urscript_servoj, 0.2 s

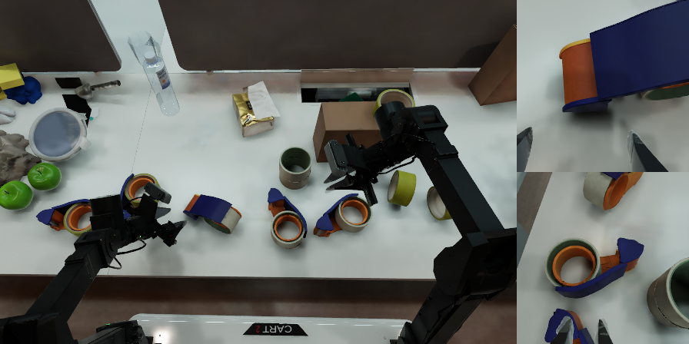R joints 8 109 100 -84 -44 -91, 331 -135 189, -13 70 -71, 99 16 -2, 16. L joints 10 74 32 -14 38 32, 299 245 61, 51 -54 -67, -59 -78 17, 57. Camera -2 5 852, 48 3 -88, 2 -100 -3
servoj([0.1382, 1.8988, 1.7519, -1.4715, -0.7724, -1.5954]) # right
rq_move(208) # right
servoj([0.1824, 1.2937, 0.5664, -0.2499, 0.6665, 0.5551]) # left
rq_move(84) # left

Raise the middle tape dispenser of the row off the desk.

rq_move(211) # right
servoj([0.1337, 1.3820, 0.5385, -0.0978, 0.6417, 0.5067]) # left
rq_move(95) # left
